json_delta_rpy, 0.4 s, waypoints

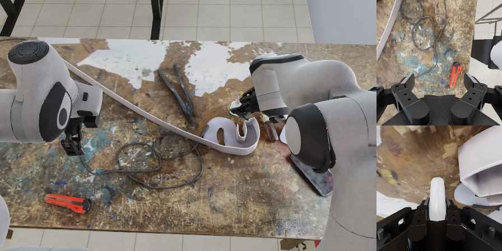R 614 -133 50, 28 58 -77, -94 34 -9, 25. L 335 306 321, 1 0 -100, -100 -3 -1, 85. Camera -49 10 1079, 49 3 -87, 4 -100 -1

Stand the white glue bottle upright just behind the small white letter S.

{"right": {"position": {"x": 1.0, "y": -0.4, "z": -1.2}, "grip": 0.67}, "left": {"position": {"x": 23.9, "y": -16.6, "z": -10.7}, "rotation": {"roll": 0.0, "pitch": 0.0, "yaw": -4.5}}}
